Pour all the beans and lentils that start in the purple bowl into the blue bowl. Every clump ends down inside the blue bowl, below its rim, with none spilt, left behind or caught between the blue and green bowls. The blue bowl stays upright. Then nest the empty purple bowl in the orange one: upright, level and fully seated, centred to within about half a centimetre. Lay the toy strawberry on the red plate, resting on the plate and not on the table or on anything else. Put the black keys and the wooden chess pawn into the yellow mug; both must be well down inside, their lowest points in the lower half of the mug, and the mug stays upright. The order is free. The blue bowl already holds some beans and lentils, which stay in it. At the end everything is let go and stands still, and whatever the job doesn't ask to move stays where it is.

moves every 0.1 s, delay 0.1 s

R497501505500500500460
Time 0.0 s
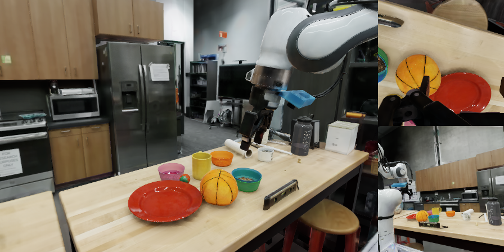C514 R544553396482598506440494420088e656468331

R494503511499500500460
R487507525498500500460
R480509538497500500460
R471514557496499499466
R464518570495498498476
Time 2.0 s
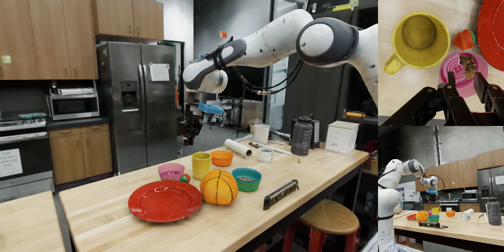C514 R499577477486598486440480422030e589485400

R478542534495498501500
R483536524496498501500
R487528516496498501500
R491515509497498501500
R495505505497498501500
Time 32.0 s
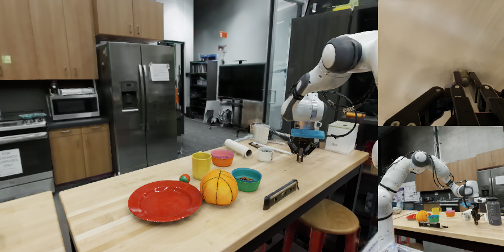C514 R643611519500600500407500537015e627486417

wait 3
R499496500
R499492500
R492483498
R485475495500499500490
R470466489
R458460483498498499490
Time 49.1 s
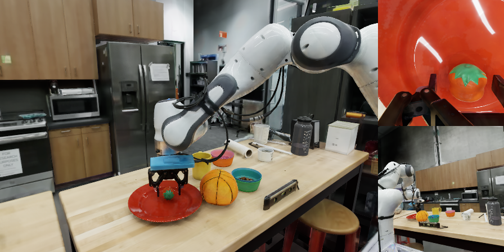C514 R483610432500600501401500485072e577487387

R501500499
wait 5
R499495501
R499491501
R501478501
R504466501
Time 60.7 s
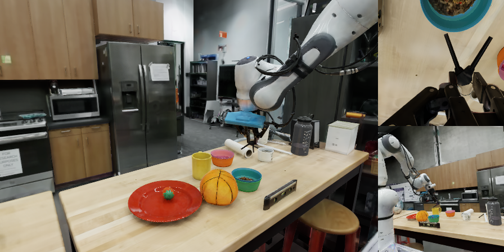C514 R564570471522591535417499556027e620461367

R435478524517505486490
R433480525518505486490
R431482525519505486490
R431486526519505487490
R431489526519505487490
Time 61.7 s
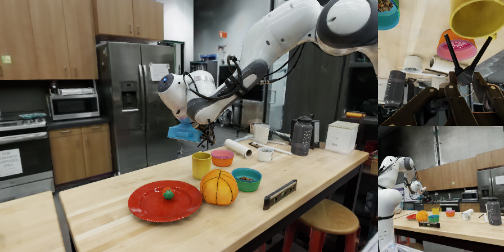C514 R520569478544568559418503557027e590477387

R492506513509504498490
R497497511508503498490
R499491509508503499490
R500487508508502499490
R500486506508502499490
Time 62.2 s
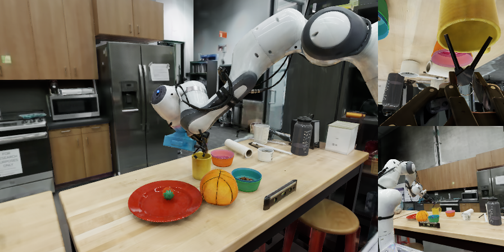C514 R517575479545566560419504558027e584482390

R500486506508502499490
R500487506508502499490
R500489504506502499490
R500493502504502499490
R500497501
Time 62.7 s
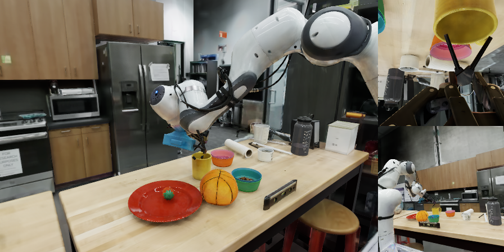C514 R517572481547562563419501559027e584482390

hold
R500501501
R500502501
hold
hold
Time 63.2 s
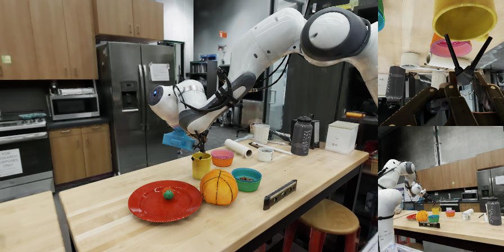C514 R517571481548561563420500560027e583482389

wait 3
R501502501
R503504502
R504509504
R505513506
R505520506
R504526506
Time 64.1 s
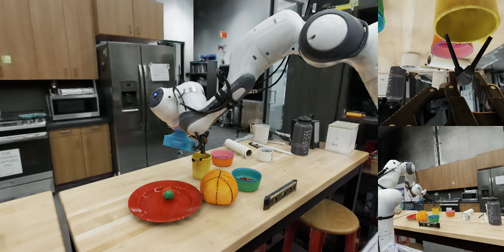C514 R518573482549561563420501561027e582483390

R501531505
R499535504
R498534503500498502490
R498533502500498503490
R497526502500498503490
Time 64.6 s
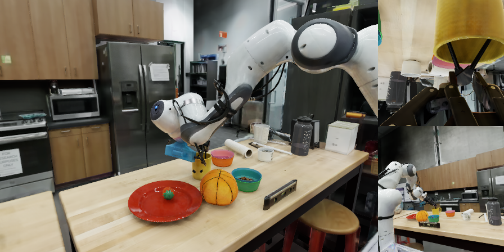C514 R519584483550560562421502561027e580487392

R498521501500498503490
R498514501500498502490
R497510501500498502490
R497507501500498503490
R497505501500498503490
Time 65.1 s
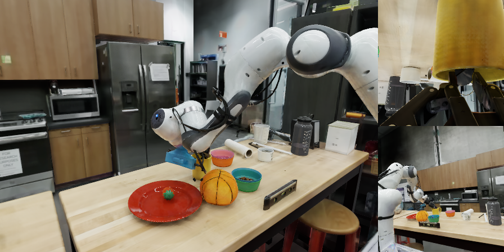C514 R519590483550560563421502561027e578490394

R497504501500498503490
R497503501
R497504500500498502514
R498504500500498502509
R499503500500499502509
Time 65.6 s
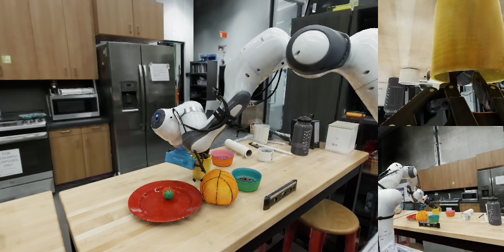C514 R519590483549561563420501560030e578490394

R500503499
R501502499
R501500498
R501499498
R501498499
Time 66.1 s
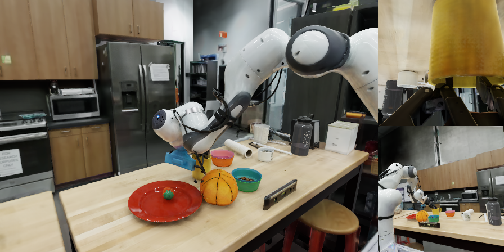C514 R518591483547561563420500560035e578490394

R501498499
R501498500
R501498500
R501498499
R501498499
R501498499
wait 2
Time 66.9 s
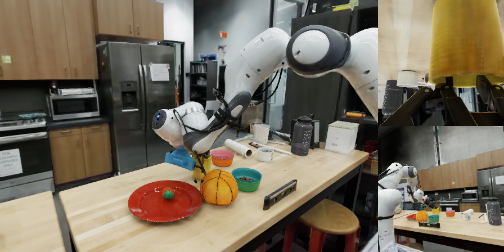C514 R518591483547561563420500560035e578489394

hold
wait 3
R500497500
R500493500
R500483500
R500475500498500501500
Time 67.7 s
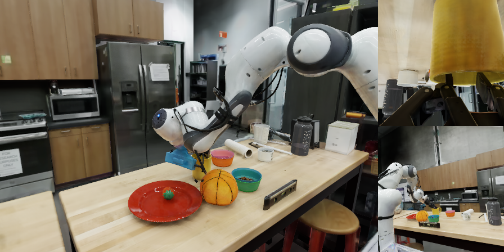C514 R518590483547561563420499560035e579488393

R500469500493500504540
R501465499488500506540
R502470500479499512540
R501475501473499518540
R500482502467498523530
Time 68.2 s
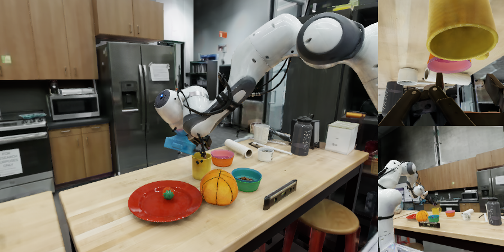C514 R517579484542571557421498561062e585483392

R499486503463498526521
R496488502462497528511
R493489503462497529500
R489490503466497527500
R487491504470497525500
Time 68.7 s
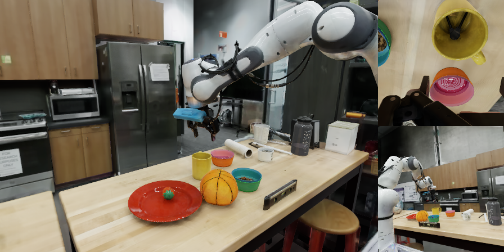C514 R519573485515597519421500562088e597478397

R486495502476497519500
R486498500481497514500
R487501499486497509500
R487502498490497505500
R489502498493497503500
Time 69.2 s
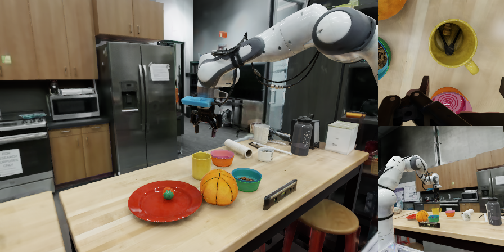C514 R518571486496600498421498562088e602479402

R491501498494497503500
R493500499494497502500
R495499502495498502500
R496498504497499502500
R497498504
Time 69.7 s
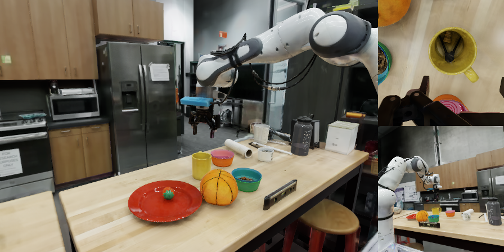C514 R516572485495600492420500560088e601481404

R498498502
hold
hold
R501500498
R502500499
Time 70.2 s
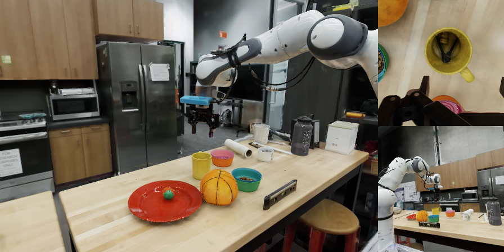C514 R515571486493599491420500560088e601483406

R502500499
R502500499
R502500499
R502500499
R502500499
R502500499
R502500499
R502500499
R502500499
R502499499
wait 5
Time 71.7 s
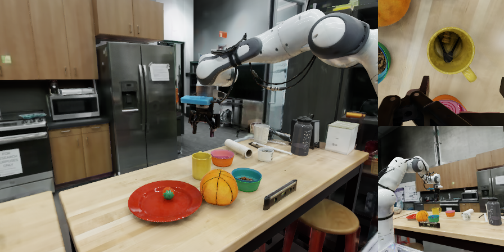C514 R516571486494599491420500560088e601482405

done
